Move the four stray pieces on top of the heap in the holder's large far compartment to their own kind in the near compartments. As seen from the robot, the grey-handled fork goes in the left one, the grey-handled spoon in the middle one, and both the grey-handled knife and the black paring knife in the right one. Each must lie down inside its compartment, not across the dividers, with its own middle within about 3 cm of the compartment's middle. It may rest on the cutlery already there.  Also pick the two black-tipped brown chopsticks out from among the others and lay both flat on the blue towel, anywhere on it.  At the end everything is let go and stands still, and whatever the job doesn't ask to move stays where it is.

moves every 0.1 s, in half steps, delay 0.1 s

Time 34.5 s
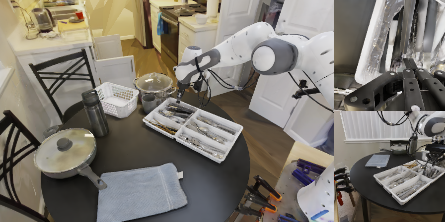C540 R516679482485599507472503404017e587563388

R502530488521512477507
R500528492523512480500
R504520499519510487500
R509518505518510489500
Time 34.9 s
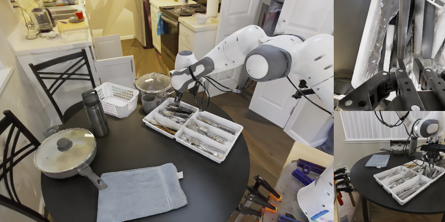C540 R515682479494599515470512405019e582563385

R511520505518510489500
R511522505519510487500
R506524502519510487500
R502520501515508492500
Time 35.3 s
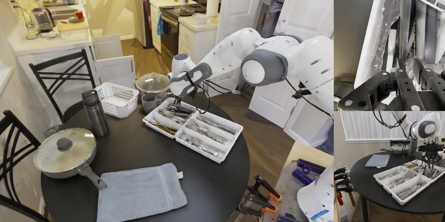C540 R516683479502598520468520407019e578564382

R501516502511506497500
R503512505508504500500
R506508508508504500500
R506508508508504500500
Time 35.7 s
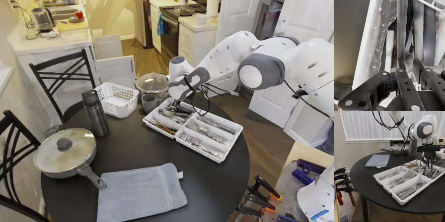C540 R516684479504597522468522408019e576565381

R505508506508504502500
R502508501506502502500
R502506499
hold
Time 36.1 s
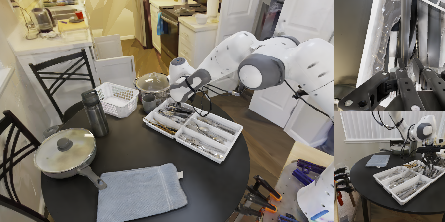C540 R517685480504597526467525409019e576565381

hold
hold
hold
hold
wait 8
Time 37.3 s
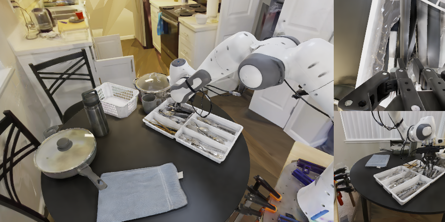C540 R516685480503597526467526409019e577565381

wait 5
R499512504
R497522510
R497524511
R498530512
R498534514
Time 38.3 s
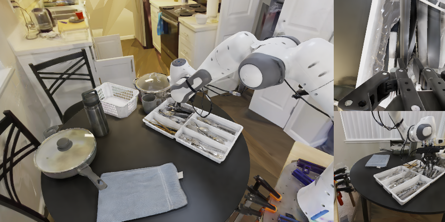C540 R517686480504597525466525409019e577565381

R495536515
R493532517
R490532518
R490532520
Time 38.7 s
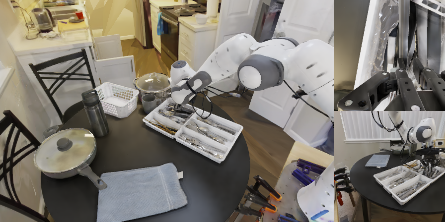C540 R518689479504597524466524409019e577567382

R490530520
R488526519
R488522519
R486518519
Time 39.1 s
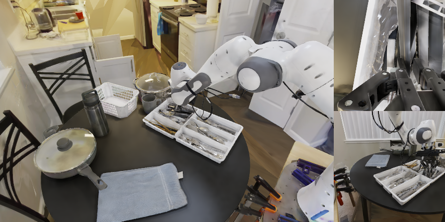C540 R518691480504597524466524409019e577568382

R486516519
R488514517
R489512515
R490508514502500501481
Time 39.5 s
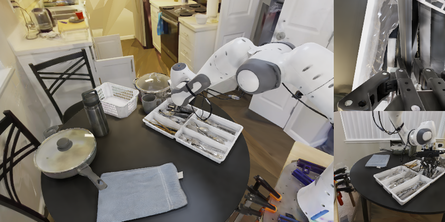C540 R517693481504597525466525409017e577571383

R493502510502500501481
R494498507500500500484
R499496502500500500490
R501498496498500499490
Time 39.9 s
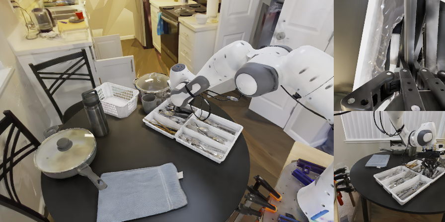C540 R516693483503597526466526409010e576573383

R504498495498500499490
R504498495
R504498495
R504498495
R504498495
R504498495
R504498495
R504498495
R504498495
R503498497
R501498496
R501498496
R501498496
R501498496
R501498496
hold
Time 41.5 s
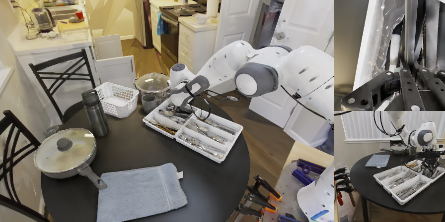C540 R517693482504597525467525409010e577573383

hold
hold
hold
R496498501
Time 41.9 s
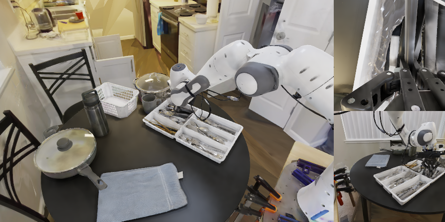C540 R517693482504597525467525409010e577571383

R496498501
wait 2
R498492499503500505490
R498484499505500512490
R496476501507500517490
R495472503507500519490
R499446502504500514490
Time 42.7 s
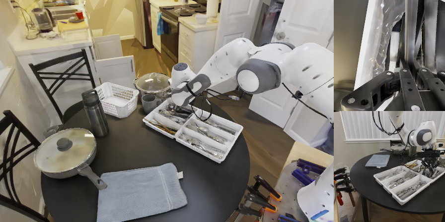C540 R516691482498596527465525410010e578568383

R501422502503500509490
R524418489503502503490
R548424473504506499490
R557446465503506497490
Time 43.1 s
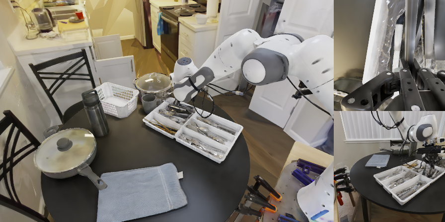C540 R516680482495596528463525410010e580560381

R574468456504510493490
R585484453507514492490
R593492449509516490490
R575492460511514493490
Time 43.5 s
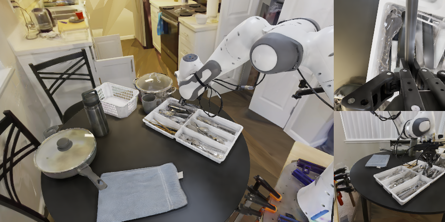C540 R526678475499596528460525412010e581550377

R575490460511514493490
R577486460511514493490
R586484459511516491490
R570484469511512493490
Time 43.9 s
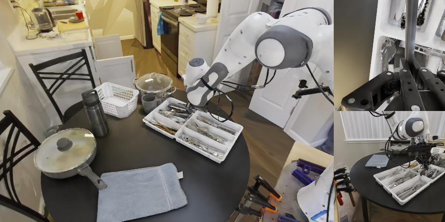C540 R539678466505595530456528415010e581543372

R571484467512512493490
R571482465512514493490
R581484462512516493490
R561484470510512495490
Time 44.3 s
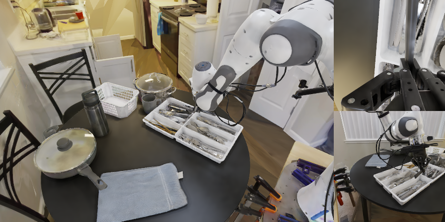C540 R548678460510595531452532418010e581539367

R563482471510512495490
R566480470512512495490
R575480466512514493490
R558480476512512495490
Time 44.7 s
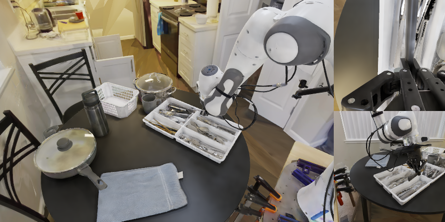C540 R560678453516593532449536422010e580535361

R556490473512512495490
R558500474512512495490
R554504481512512495490
R536524492511508497490
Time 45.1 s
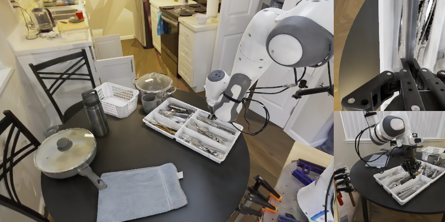C540 R569680446520592532446538425010e579534358

R517536507511504499490
R504544520510500501490
R499536531511500499490
R494536534510500501490
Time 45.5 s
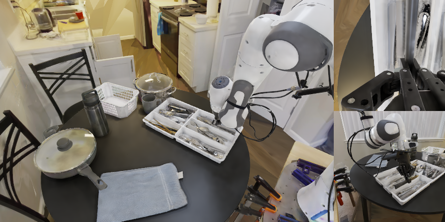C540 R572685442521592532445539426010e576535357

R490532534510500501490
R485532537510500501490
R482530538508500500490
R480528538508500502490
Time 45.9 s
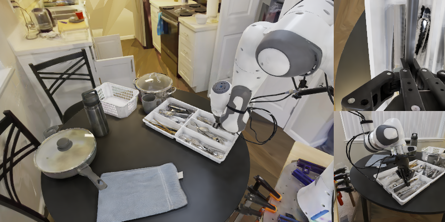C540 R573689442522592533445539427010e574539358

R480522540508500502490
R482522540508500502490
R483522541508500502490
R484524539510500503490
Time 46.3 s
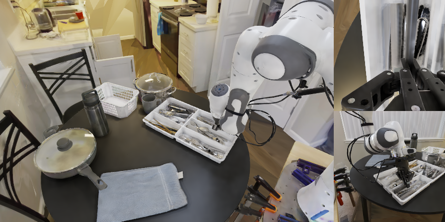C540 R573691442522592533445540426010e572541359

R484520539510500503490
R485516537508502502490
R483512537508502502490
R480508538507500504490
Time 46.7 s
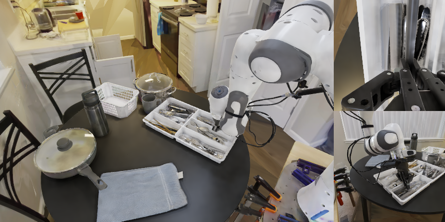C540 R573693442522592533445540426010e571543359

R482506538507500504490
R483506537507500504490
R488506532506500502514
R491506522504500501508
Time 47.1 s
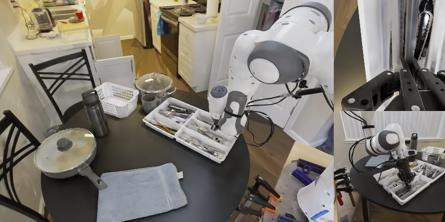C540 R571693446521591536444541428014e571544360

R495506511502500501508
R497502503
R500500500
R500500500
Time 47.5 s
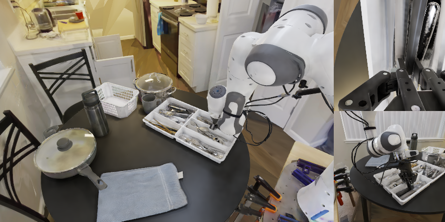C540 R571694447521591536444542428018e570545361

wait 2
R501500496
R501500496
R501500496
R501500496
R501500496
R501500496
R501500496
R501500496
R496478486
R492456479
R487426475
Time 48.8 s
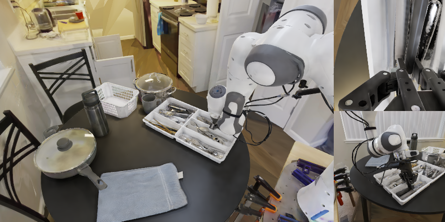C540 R570693447520591536444541428018e571543360

R485396473
R467400490496496499500
R451418504490490499500
R443440514487486500500
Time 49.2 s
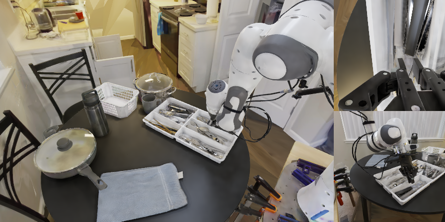C540 R563683447517591536445540427018e575538358

R435462528485484500500
R430476539485482500500
R425484546485482500500
R421490547485480500500
